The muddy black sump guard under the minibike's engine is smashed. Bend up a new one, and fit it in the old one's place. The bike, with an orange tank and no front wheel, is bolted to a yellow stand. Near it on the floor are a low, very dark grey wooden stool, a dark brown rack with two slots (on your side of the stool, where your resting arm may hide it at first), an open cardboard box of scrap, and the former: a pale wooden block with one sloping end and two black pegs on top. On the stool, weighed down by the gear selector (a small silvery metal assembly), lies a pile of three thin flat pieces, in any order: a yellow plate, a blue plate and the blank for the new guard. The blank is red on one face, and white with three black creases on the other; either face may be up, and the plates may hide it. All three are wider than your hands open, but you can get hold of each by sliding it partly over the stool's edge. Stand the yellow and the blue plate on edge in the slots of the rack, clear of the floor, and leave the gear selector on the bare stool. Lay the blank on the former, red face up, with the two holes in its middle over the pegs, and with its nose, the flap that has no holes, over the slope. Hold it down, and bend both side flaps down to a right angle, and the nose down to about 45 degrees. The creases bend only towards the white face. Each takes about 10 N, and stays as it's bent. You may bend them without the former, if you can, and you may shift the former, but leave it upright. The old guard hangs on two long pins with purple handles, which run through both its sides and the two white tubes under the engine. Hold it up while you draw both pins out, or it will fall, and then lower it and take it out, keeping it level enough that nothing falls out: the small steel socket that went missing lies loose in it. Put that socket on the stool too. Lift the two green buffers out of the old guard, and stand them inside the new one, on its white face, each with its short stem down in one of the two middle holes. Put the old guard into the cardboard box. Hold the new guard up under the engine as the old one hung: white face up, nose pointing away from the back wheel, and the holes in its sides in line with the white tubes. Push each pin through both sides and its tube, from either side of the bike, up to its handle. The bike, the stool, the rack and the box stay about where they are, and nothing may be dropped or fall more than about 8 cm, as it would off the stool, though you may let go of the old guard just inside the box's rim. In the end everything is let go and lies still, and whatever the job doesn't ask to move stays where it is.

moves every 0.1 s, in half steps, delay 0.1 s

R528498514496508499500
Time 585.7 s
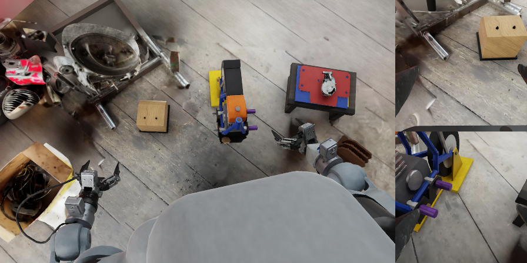C576 R576740318464560572589500545102e630648192 L418739285507559581600498493101e430655145

R553496529492518498500
R568492540491522496500
R539492528496514497500
R541490528496512497500
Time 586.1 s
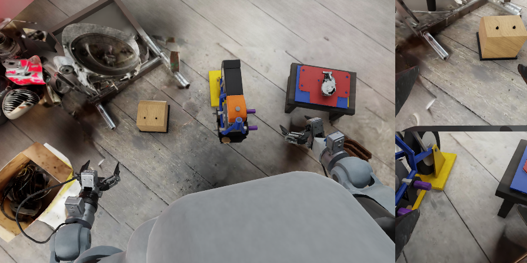C576 R586740322472564571594502535102e630649192 L418739285507559581600498493101e430655145

R555494531492518498500
R569490542493522497500
R541492528496514497500
R542492527496514499500
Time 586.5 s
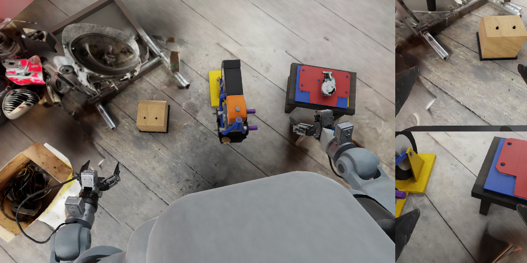C576 R596739328482568571597502524102e630651194 L418739285507559581600498493101e430655145

R555496531492518498500
R569492542493522497500
R543492529496512497500
R544492527496512499500e521496531
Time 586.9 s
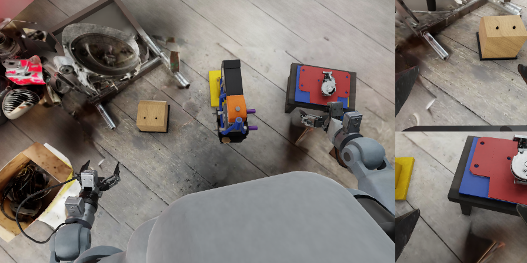C576 R606739334491572569599501512102e630654197 L418739285507559581600498493101e430655145

R557496530490518498500e527492540
R566492537491520494500
R541492528496512497500
R534494523498510500495e526482534
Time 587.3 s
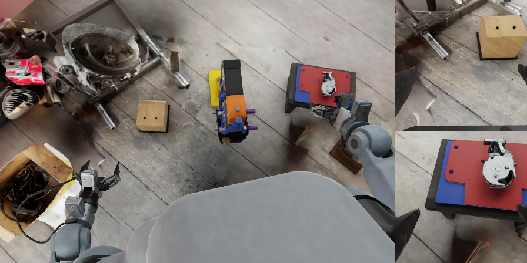C576 R616738339499576565600500500102e634654203 L418739285507559581600498493101e430655145

R535498519496512499495e535468539
R535500517494510497500
R527504509494508499500
R522498512496506497500e523474529
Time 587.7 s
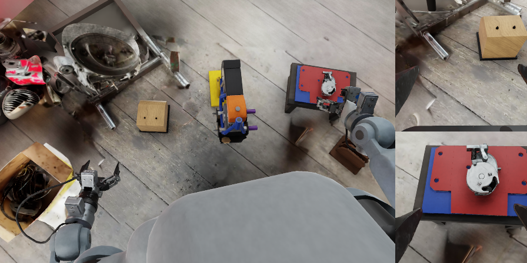C576 R623737342504578563600500493098e638651209 L418739285507559581600498493101e430655145

R518496512498504498500e530462532
R515500505498502498500
R516506501496504499500
R515502505496506499500e517474526
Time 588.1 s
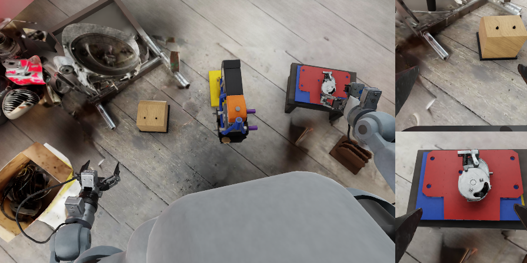C576 R626737345507579561599499490097e641647214 L418739285507559581600498493101e430655145

R515498509e522466531
R510500502
R507506495
hold
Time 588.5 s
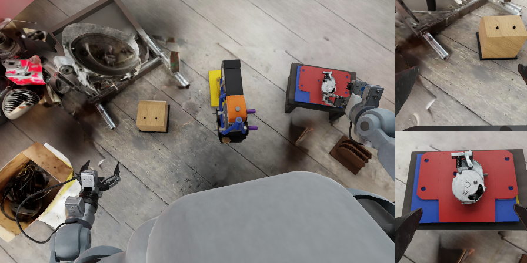C576 R628737346509579560599499488097e644643218 L418739285507559581600498493101e430655145

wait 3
R504524519
R509546538
R513554549
R510534533e505504546
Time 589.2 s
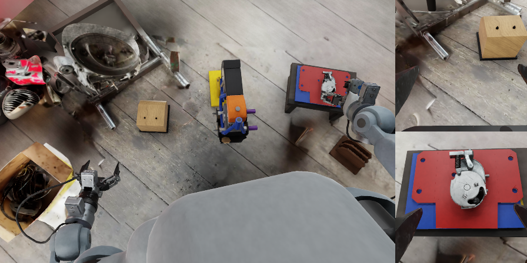C576 R629743350508579560599499488097e644645223 L418739285507559581600498493101e430655145

R510532533e502506543
R510538534
R509540536
R508532532
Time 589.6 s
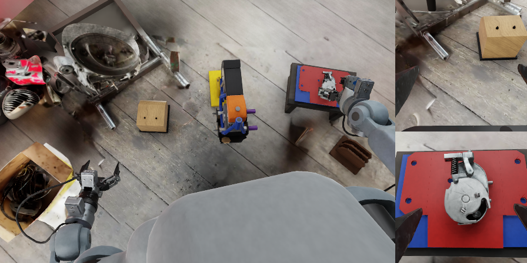C576 R631750357508579560599499488097e644648232 L418739285507559581600498493101e430655145

R504522521500498500500
R503518515
R504518513
R502518513
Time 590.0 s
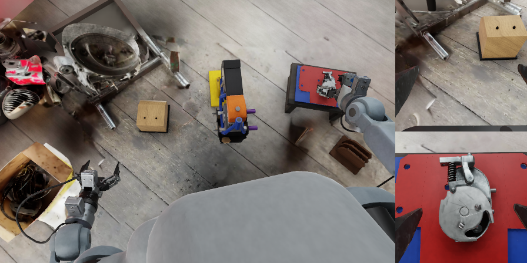C576 R632754361508579560599498489097e642652235 L418739285507559581600498493101e430655145

R500514512
R500512510
R500512510
R500512510e497504514
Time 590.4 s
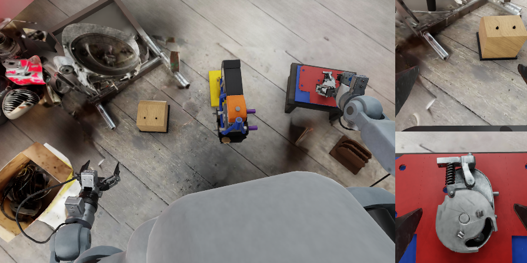C576 R632757363508579560599498489097e641655237 L418739285507559581600498493101e430655145

R498510508e499502514
R499504506
hold
hold
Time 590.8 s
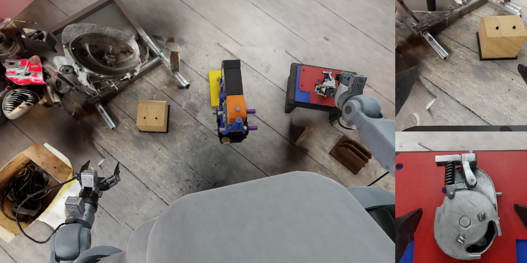C576 R632759364508579560599498489097e641656239 L418739285507559581600498493101e430655145

hold
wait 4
R500500500500500500460
R500500500500500500460
R500500500500500500460
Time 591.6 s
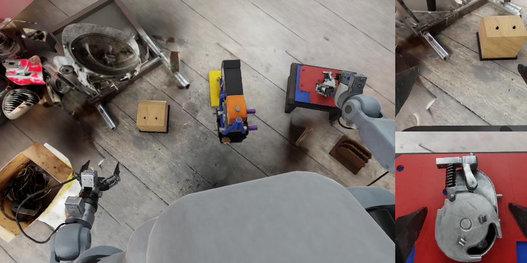C576 R632759364508579560599499489078e641656239 L418739285507559581600498493101e430655145

R500500500500500500460
R500500500500500500460
R500500500500500500460
R500500500500500500460
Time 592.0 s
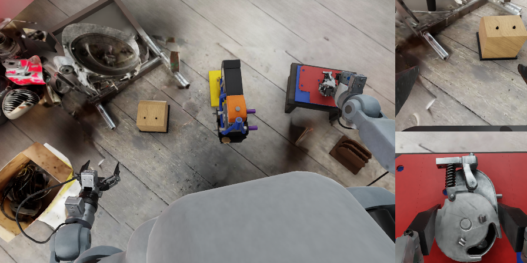C576 R632759364508579560599499489060e641655239 L418739285507559581600498493101e430655145

R487468481
R472436464
R456446455
R446472453502494500490
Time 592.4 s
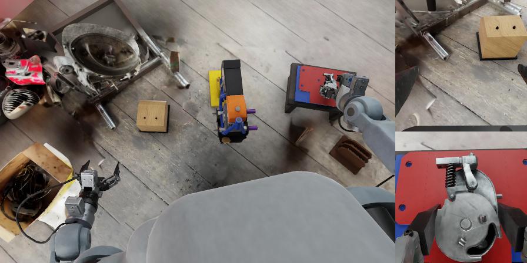C576 R629752359509580560599498488060e643650236 L418739285507559581600498493101e430655145

R444496440
R467496463
R466494467
R460492455502498500490
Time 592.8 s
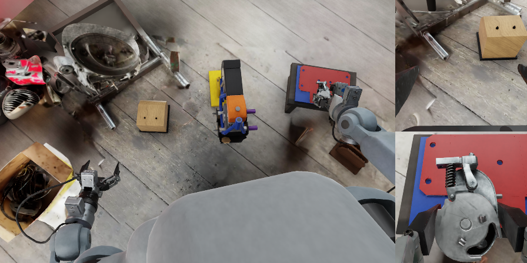C576 R621751350507580560599498490060e645646230 L418739285507559581600498493101e430655145

R446496443
R465498462
R464500464
R459500457502498500490
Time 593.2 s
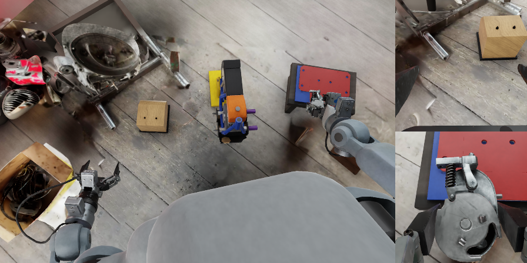C576 R614751341507580560600498491060e645644225 L418739285507559581600498493101e430655145

R446506443
R465504462
R464512466500496500490
R458520463
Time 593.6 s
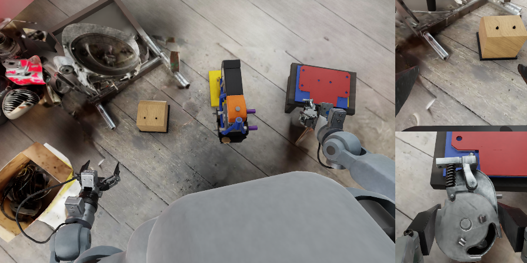C576 R607752332506580560600498493060e644645221 L418739285507559581600498493101e430655145

R444532450500496502490
R463518470
R472528484e483530484
R470544488e474546485
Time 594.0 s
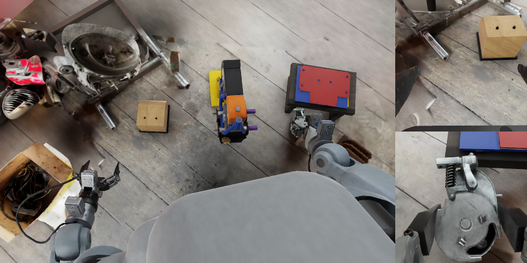C576 R599758325504580560600498495060e642648218 L418739285507559581600498493101e430655145

R461562478500498502490
R478538490
R484540497
R482552499
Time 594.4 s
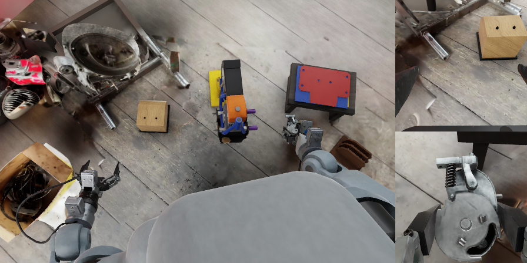C576 R594767322504580560600498496060e637656216 L418739285507559581600498493101e430655145

R475570491500498500490
R485544495
R495540503
R497544507
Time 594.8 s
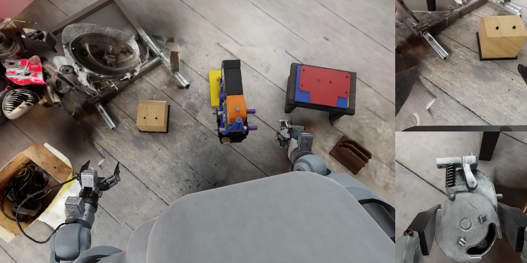C576 R591778320503580560600498497060e633664216 L418739285507559581600498493101e430655145

R496550501
R498542502
R499532504
R499516504
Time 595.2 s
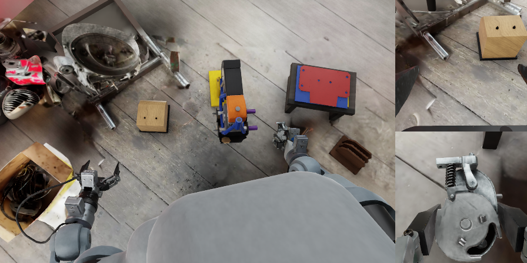C576 R590787320503580560600498497060e629669217 L418739285507559581600498493101e430655145

R499512504
R499512506
R499514506
R499512506
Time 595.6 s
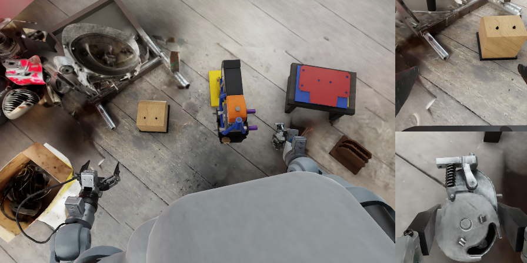C576 R590791320503580560600498497060e627671217 L418739285507559581600498493101e430655145

R499510506
R499510506
R499510504
R499504506e491508494
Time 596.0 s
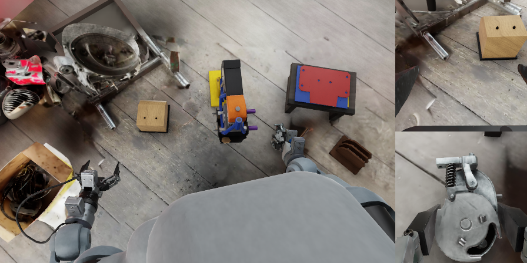C576 R590794320503580560600498497060e625673218 L418739285507559581600498493101e430655145

R499500506
R499496504
hold
hold
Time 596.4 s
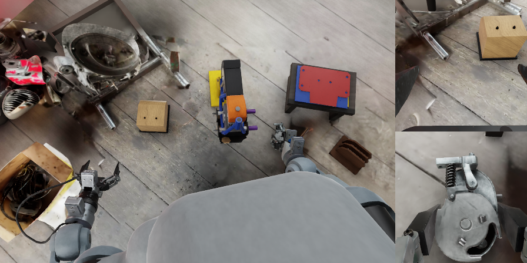C576 R590794320503580560600498497060e625674217 L418739285507559581600498493101e430655145

hold
hold
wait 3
R500500500502500500527
R500500500502500500527
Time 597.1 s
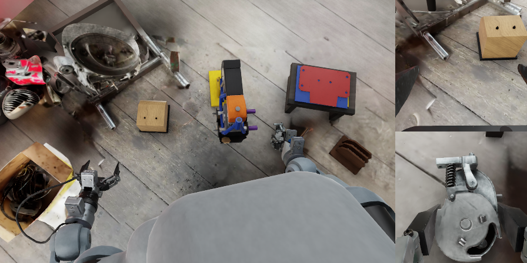C576 R590794321503579561600498497061e625674217 L418739285507559581600498493101e430655145

R500502498500500502524
R501504496498500502508
R503504494
R503504494
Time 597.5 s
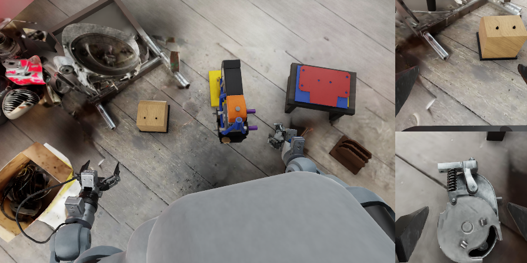C576 R589793321502579561600499497086e625673217 L418739285507559581600498493101e430655145

R503504494
R503504496
R502466468
R501428441
R501408435501496496500
R501404443503494493500
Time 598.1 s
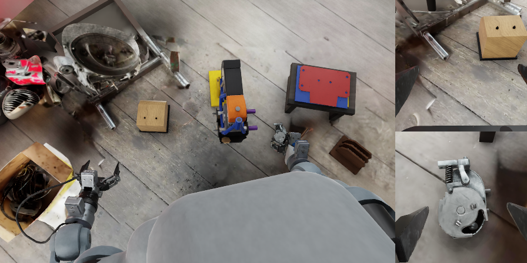C576 R591784314504579561600498497086e629666213 L418739285507559581600498493101e430655145

R512430472508488481500
R520458494509484473500
R527480507510484469495
R528490512510482467495
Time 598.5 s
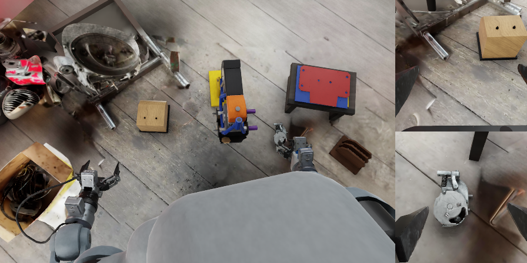C576 R594771311510574567598483505085e635657211 L418739285507559581600498493101e430655145

R528498514510482467494
R529500518512482468500e493514505
R531502518512484468495e491516504
R531504518510486469500
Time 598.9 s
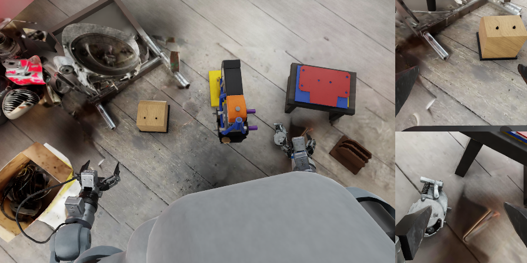C576 R599769314517564575590459514079e635658212 L418739285507559581600498493101e430655145

R531504520510484467495
R530502522512482468500
R531504518510484467500
R533504519510484467500
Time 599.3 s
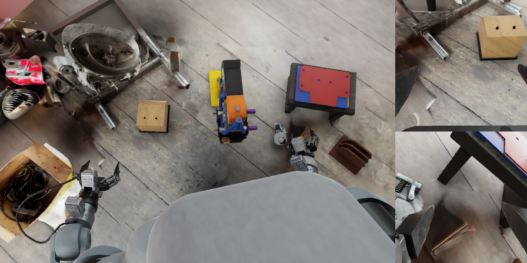C576 R605769319521552583576438520074e634661215 L418739285507559581600498493101e430655145

R531504520512484468495
R533504521512484468495
R531504520512484468494
R532504523512484468500
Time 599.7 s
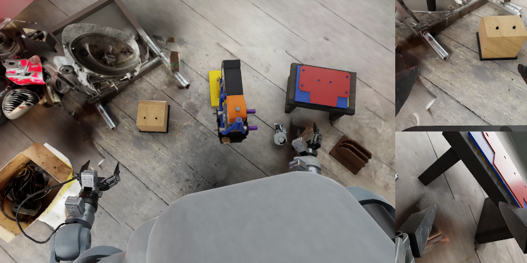C576 R610769323521539590557421521070e632665218 L418739285507559581600498493101e430655145

R533504521510484467495
R535502521511484465500
R534502523513484466500
R534504523512484468500
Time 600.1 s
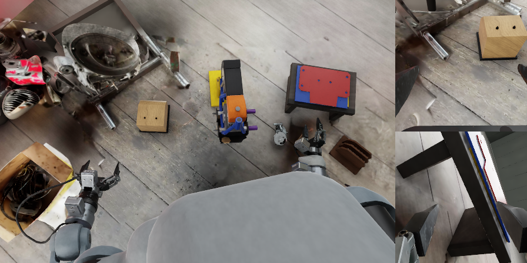C576 R616768327517526595535408519065e631668222 L418739285507559581600498493101e430655145

R531504520510486469495
R527502518509488473495
R522502514508490479500
R515504507504496489500
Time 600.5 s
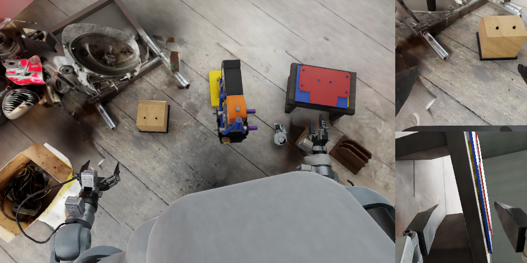C576 R621768331510515598513402513061e628672226 L418739285507559581600498493101e430655145

R513504507502496490500
R509502508504494489500
R514500511505494487500
R513502509505494487500
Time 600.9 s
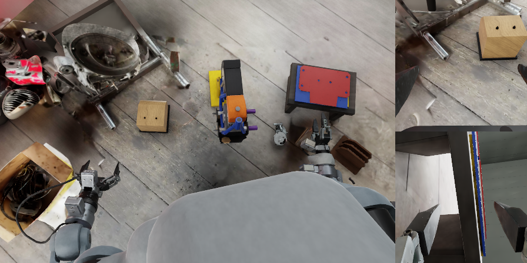C576 R623768333508512599506401511060e627674228 L418739285507559581600498493101e430655145

R513502509505494487500
R509504506502496490500
R506502503
hold
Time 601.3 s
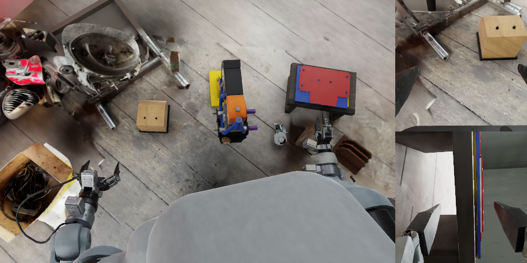C576 R625769334505509599498400509060e626675230 L418739285507559581600498493101e430655145

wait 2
R506502530
R510502561
R512500572
R511502569
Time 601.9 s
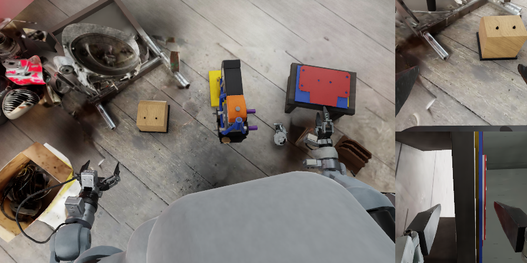C576 R627769341505509599498400509060e625677234 L418739285507559581600498493101e430655145

R513506570
R513502568
R512504555
R508510540
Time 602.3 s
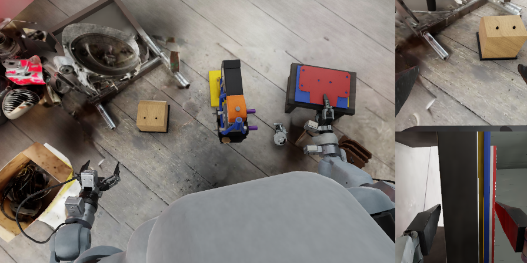C576 R629769354505509599498400509060e621680241 L418739285507559581600498493101e430655145

R503518525
R502520513
R501512504
R502510500
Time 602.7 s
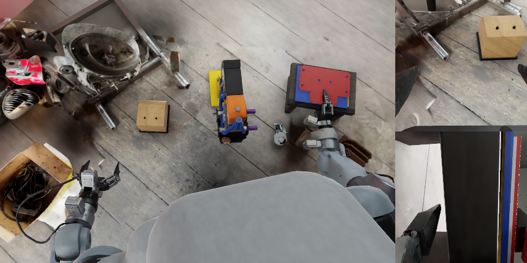C576 R630771359505508600498400508061e617683246 L418739285507559581600498493101e430655145

R498508481
R494508466
R492510456
R492510456
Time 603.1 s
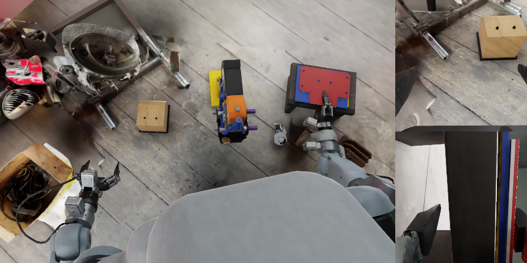C576 R629771356505508600498400508061e618682244 L418739285507559581600498493101e430655145

R492510458
R492510458
R496508471
R497510473
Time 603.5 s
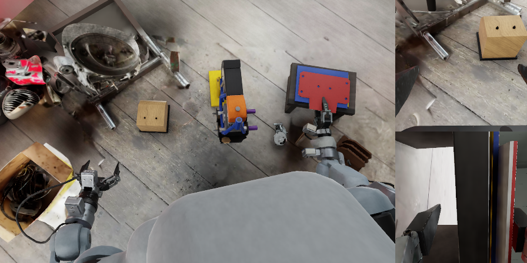C576 R628771350505507600498400508061e620681240 L418739285507559581600498493101e430655145

R497510473
R497510473
R497508475
R499510484
